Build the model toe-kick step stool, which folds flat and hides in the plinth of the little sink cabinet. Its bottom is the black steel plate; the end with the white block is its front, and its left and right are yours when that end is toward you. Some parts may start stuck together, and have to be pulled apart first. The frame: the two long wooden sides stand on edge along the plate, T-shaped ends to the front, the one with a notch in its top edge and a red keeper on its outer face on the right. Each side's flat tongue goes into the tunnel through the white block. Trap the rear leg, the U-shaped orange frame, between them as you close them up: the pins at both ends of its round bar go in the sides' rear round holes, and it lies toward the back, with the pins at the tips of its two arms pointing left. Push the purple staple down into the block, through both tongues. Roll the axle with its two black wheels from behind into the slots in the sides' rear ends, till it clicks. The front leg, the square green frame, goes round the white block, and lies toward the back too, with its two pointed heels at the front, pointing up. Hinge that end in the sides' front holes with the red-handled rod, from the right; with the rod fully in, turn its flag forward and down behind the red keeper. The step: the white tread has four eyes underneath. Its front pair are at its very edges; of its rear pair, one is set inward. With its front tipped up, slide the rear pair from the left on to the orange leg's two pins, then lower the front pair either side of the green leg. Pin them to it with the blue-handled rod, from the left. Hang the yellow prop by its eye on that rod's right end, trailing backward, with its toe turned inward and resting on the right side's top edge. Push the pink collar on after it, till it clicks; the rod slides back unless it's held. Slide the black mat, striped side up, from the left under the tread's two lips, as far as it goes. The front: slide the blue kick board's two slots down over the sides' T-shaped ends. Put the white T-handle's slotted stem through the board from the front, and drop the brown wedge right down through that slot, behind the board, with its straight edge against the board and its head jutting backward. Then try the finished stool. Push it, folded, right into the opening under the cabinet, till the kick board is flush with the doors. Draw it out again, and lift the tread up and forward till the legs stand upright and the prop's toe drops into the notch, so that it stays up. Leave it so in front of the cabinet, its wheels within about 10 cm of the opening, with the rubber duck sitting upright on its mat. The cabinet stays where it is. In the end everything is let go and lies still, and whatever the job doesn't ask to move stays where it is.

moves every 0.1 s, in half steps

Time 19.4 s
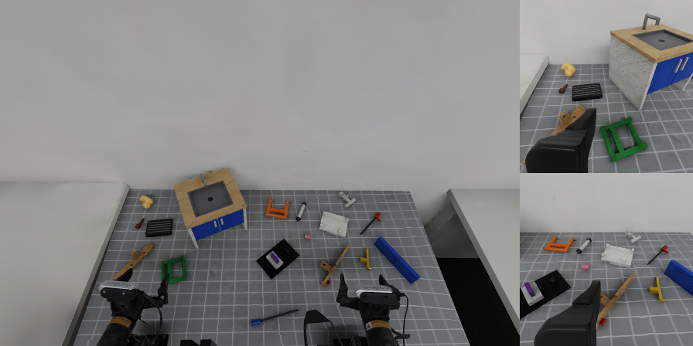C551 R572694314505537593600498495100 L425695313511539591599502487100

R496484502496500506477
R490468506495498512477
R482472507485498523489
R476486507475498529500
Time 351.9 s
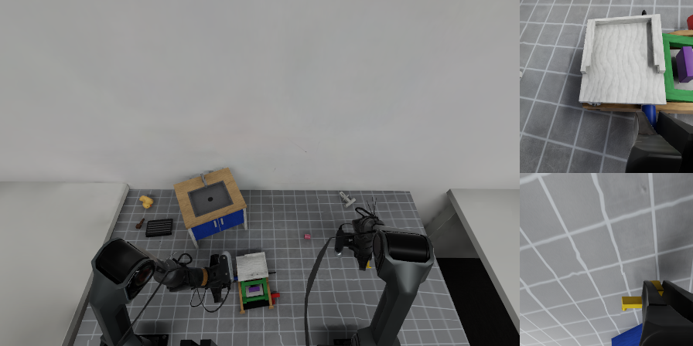C551 R591738342524597496531496595011 L480735323558579521514516402013

R457488514512546509490
R455490514512548509490
R453490514512548509490
R455490514512548507490
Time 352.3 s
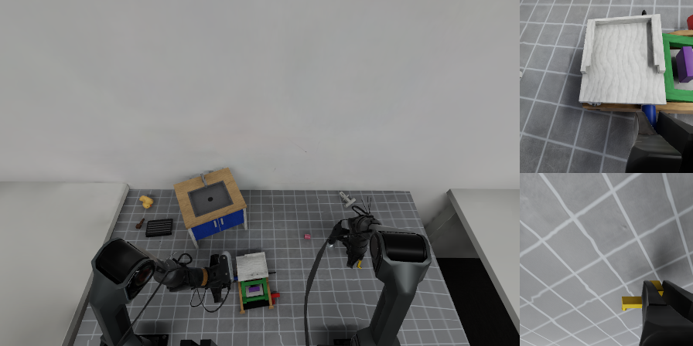C551 R585738343518598496554493584011 L480735323558579521514516402013

R455488514510548507490
R453488514510550509490
R453488514510550509490
R453488512510550509490
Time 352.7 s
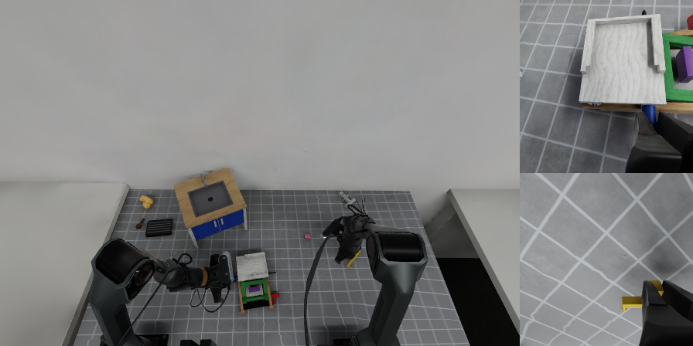C551 R579738344514599496575492565011 L480735323558579521514516402013

R453488512508548510490
R451488512508548510490
R451488512508548510490
R451488512506550510490
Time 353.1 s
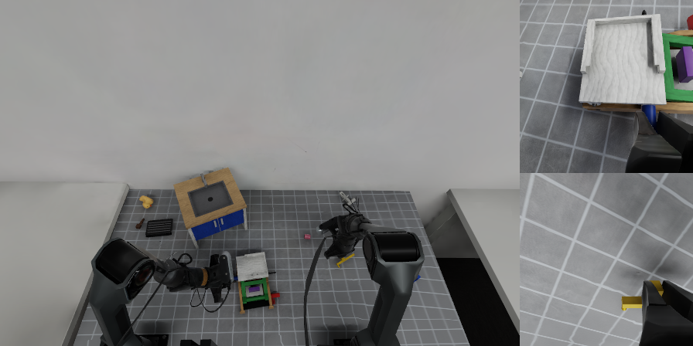C551 R572738344509600497590494542011 L480735323558579521514516402013

R451486512506550510490
R450486510504548510490
R450486508504548510490
R448486509504548510490
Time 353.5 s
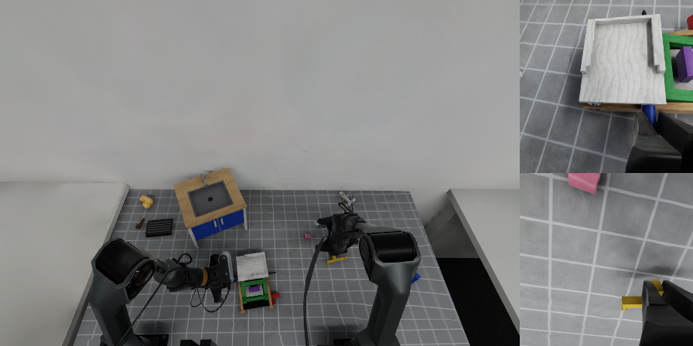C551 R566738345504600497599497516011 L480735323558579521514516402013

R448486509504548510490
R450486508502546510490
R456486508502540510490
R462486508502534508490
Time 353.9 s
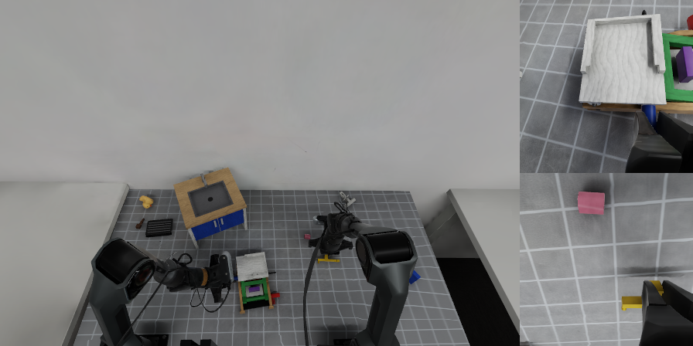C551 R560737345499600497600501491011 L480735323558579521514516402013

R472486507502522506490
R474486507502518506490
R474486507502518506490
R472486507500520506490
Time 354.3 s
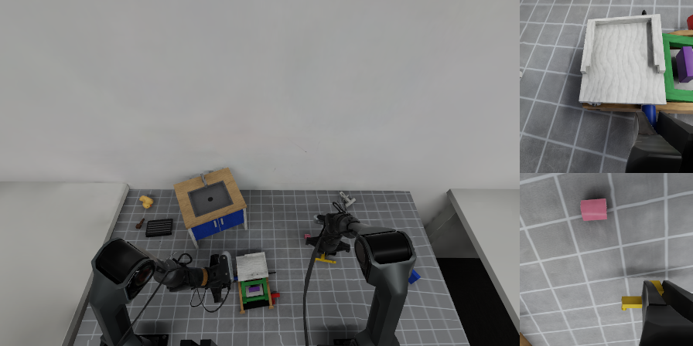C551 R557737345497600497598502480011 L480735323558579521514516402013

R470486507500520506490
R472486505502518506490
R478488505502510504490
R484488505
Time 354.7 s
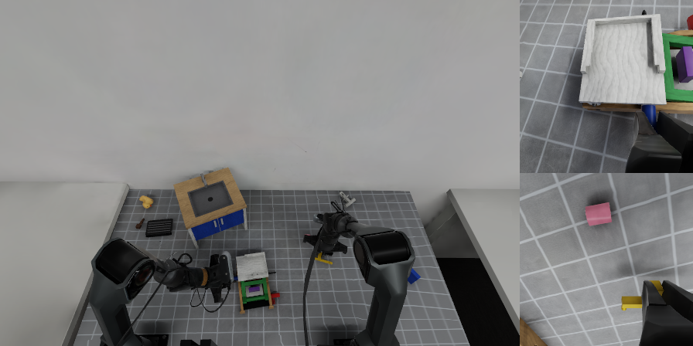C551 R555737345495600497596504471011 L480735323558579521514516402013

R488488505
R488488505
R488488505
R488490505
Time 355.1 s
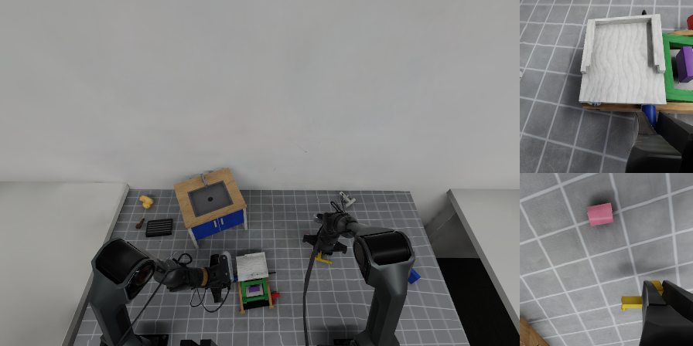C551 R554736346495600498596504471011 L480735323558579521514516402013

R490492504
R494494504
R498496502
hold
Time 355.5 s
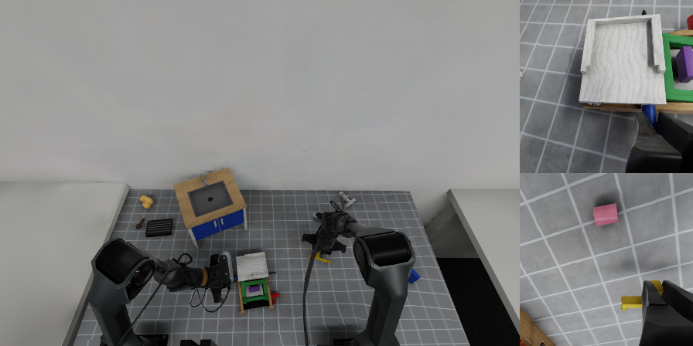C551 R554735346494600499596505471011 L480735323558579521514516402013

hold
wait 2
R486498499498516504490
R472498499496532506490
R462496498496544508490
